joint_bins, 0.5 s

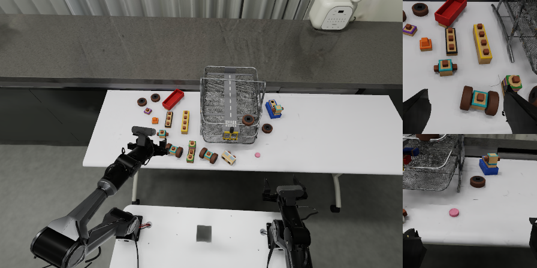R joints 2 -1 3 3 19 -6, 173 -281 131, 96 4 -28, 6 -100 7, 100. L joints -19 60 -34 13 19 -23, 288 203 190, 76 -18 -63, -16 -98 9, 66. Camera -130 -2 938, 52 3 -85, 5 -100 -1

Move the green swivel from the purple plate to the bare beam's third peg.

128 128 128 128 128 128 255 95 182 90 150 148 80 110
